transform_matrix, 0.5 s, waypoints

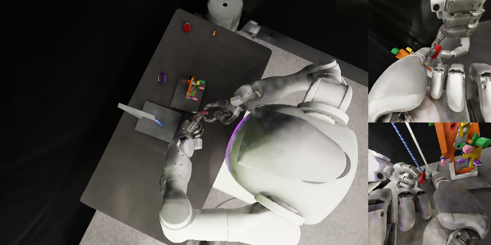R 315 -64 118, 86 46 20, 39 -87 31, 28, tips -52 -68 199, -50 -104 199, -29 -70 100, -9 -76 95, 8 -85 85. L 326 -56 116, -37 -92 14, 7 -18 -98, 11, tips -42 87 190, -40 104 190, -23 78 97, -4 79 90, 17 85 83. Camera 347 107 1089, 4 -9 -100, -90 -44 0
right matrix: -0.320 0.391 0.863 0.315 0.187 -0.867 0.462 -0.064 0.929 0.310 0.204 0.118; gripper: 0.028; thumb: -0.052 -0.068 0.199; index: -0.050 -0.104 0.199; middle: -0.029 -0.070 0.100; ring: -0.009 -0.076 0.095; little: 0.008 -0.085 0.085
left matrix: -0.925 0.072 -0.374 0.326 0.357 -0.177 -0.917 -0.056 -0.133 -0.982 0.138 0.116; gripper: 0.011; thumb: -0.042 0.087 0.190; index: -0.040 0.104 0.190; middle: -0.023 0.078 0.097; ring: -0.004 0.079 0.090; little: 0.017 0.085 0.083

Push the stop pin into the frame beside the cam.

right matrix: -0.317 0.379 0.870 0.315 0.193 -0.872 0.450 -0.065 0.929 0.311 0.203 0.117; gripper: 0.000; thumb: -0.048 -0.077 0.195; index: -0.045 -0.094 0.194
left matrix: -0.925 0.073 -0.373 0.325 0.356 -0.177 -0.918 -0.056 -0.133 -0.982 0.138 0.116; gripper: 0.000; index: -0.041 0.104 0.190
